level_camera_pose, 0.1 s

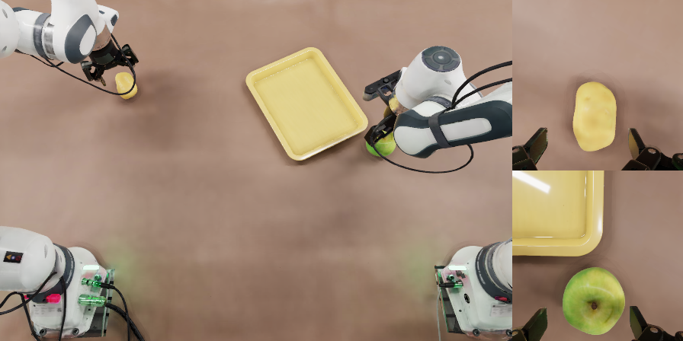R 337 950 455, 0 100 1, 87 0 50, 84. L -433 957 662, 0 100 0, 90 0 44, 84. Camera 1029, -2 94 35, 100 2 0
R584737364500600501587500550084 L392739415500600500590500544084

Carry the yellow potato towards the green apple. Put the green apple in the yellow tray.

R585746365500600500587500549084 L393751418500600500590501544084
